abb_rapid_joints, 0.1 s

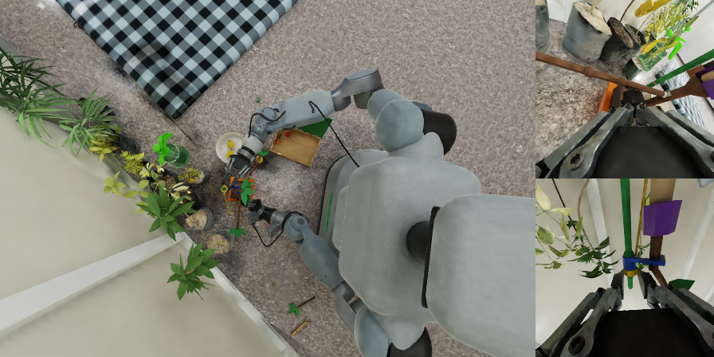R joints -57 53 1 82 -137 -24 52, 447 -42 367, 37 92 14, -93 37 1, 24. L joints 74 -74 12 -87 -57 -19 -20, 420 6 137, 87 -23 -44, 12 -76 64, 0. Camera 286 -44 1251, 2 -6 -100, -99 -15 -1
T_ROB_R: MoveAbsJ [-57.3,53.1,0.6,82.1,-137.3,-24.5,51.6], vmax, fine, tool0;
T_ROB_R: g_MoveTo 24.1;
T_ROB_L: MoveAbsJ [74.5,-73.7,12.3,-87.5,-56.8,-18.5,-19.8], vmax, fine, tool0;
T_ROB_L: g_MoveTo 0.0;

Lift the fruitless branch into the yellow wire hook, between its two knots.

T_ROB_R: MoveAbsJ [-58.0,53.9,2.0,82.2,-137.8,-23.9,52.2], vmax, fine, tool0;
T_ROB_R: g_MoveTo 0.0;
T_ROB_L: MoveAbsJ [74.0,-70.9,14.0,-90.9,-58.4,-19.0,-22.5], vmax, fine, tool0;
